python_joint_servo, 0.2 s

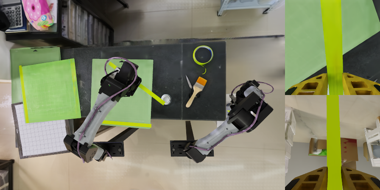R joints -48 154 83 -49 38 -49, 121 -512 -154, -72 -12 -68, 19 -98 -3, 16. L joints -32 113 98 -67 3 -85, 340 7 125, 10 -12 -99, 79 -60 15, 17. Camera 289 -211 1055, -1 20 -98, -6 -98 -20
right.servo_j([-0.829, 2.696, 1.454, -0.856, 0.658, -0.853])
right.gripper.move(0.016)
left.servo_j([-0.559, 1.964, 1.703, -1.169, 0.046, -1.480])
left.gripper.move(0.017)

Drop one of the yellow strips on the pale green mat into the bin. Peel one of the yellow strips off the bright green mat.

right.servo_j([-0.838, 2.717, 1.495, -0.833, 0.667, -0.860])
right.gripper.move(0.013)
left.servo_j([-0.581, 1.962, 1.755, -1.195, 0.016, -1.524])
left.gripper.move(0.013)
